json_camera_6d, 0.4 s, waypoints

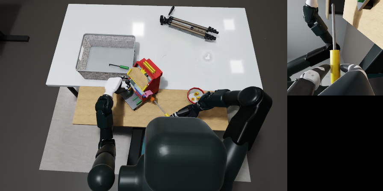R 139 124 997, -96 25 10, 18 31 93, 17, tips -31 63 213, -23 97 207, -28 67 143, -46 80 131, -69 90 130. L -91 -83 1101, 68 -26 69, -37 -93 2, 31, tips 7 68 219, 1 119 214, 16 73 152, 34 84 140, 58 94 142. Camera 1137, -1 -39 -92
{"right": {"position": [0.139, 0.124, 0.997], "rotation": [-0.208, -0.917, 0.341, 0.179, 0.307, 0.935], "gripper": 0.017, "thumb": [-0.031, 0.063, 0.213], "index": [-0.023, 0.097, 0.207], "middle": [-0.028, 0.067, 0.143], "ring": [-0.046, 0.080, 0.131], "little": [-0.069, 0.090, 0.130]}, "left": {"position": [-0.091, -0.083, 1.101], "rotation": [-0.634, 0.266, 0.726, -0.370, -0.929, 0.018], "gripper": 0.031, "thumb": [0.007, 0.068, 0.219], "index": [0.001, 0.119, 0.214], "middle": [0.016, 0.073, 0.152], "ring": [0.034, 0.084, 0.140], "little": [0.058, 0.094, 0.142]}}

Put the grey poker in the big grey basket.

{"right": {"position": [0.139, 0.124, 0.997], "rotation": [-0.207, -0.917, 0.341, 0.179, 0.307, 0.935], "gripper": 0.000, "thumb": [-0.031, 0.063, 0.213], "index": [-0.023, 0.097, 0.206], "middle": [-0.028, 0.067, 0.143], "ring": [-0.046, 0.080, 0.131], "little": [-0.069, 0.090, 0.130]}, "left": {"position": [-0.105, -0.062, 1.058], "rotation": [-0.654, 0.190, 0.732, -0.344, -0.937, -0.064], "gripper": 0.038, "thumb": [0.007, 0.068, 0.219], "index": [0.001, 0.118, 0.214], "middle": [0.016, 0.073, 0.152], "ring": [0.034, 0.084, 0.140], "little": [0.058, 0.094, 0.142]}}
